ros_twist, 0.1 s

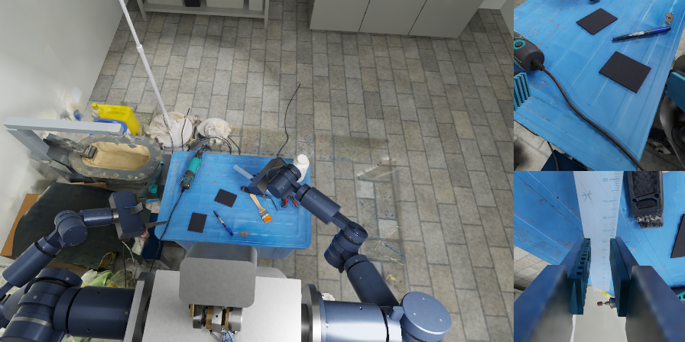R 558 -26 69, 31 44 -84, -82 57 -1, 13. L 362 320 140, 37 -70 -61, -89 -47 0, 92. Camera -20 -47 1256, 46 1 -89, 6 -100 2

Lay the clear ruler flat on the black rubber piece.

right_twist: {linear: {x: -0.131, y: 0.153, z: 0.014}, angular: {x: 0.09, y: -0.02, z: 0.00}}
right_gripper: {position: 0.011}
left_twist: {linear: {x: 0.000, y: 0.000, z: 0.000}, angular: {x: 0.00, y: 0.00, z: 0.00}}
left_gripper: {position: 0.092}
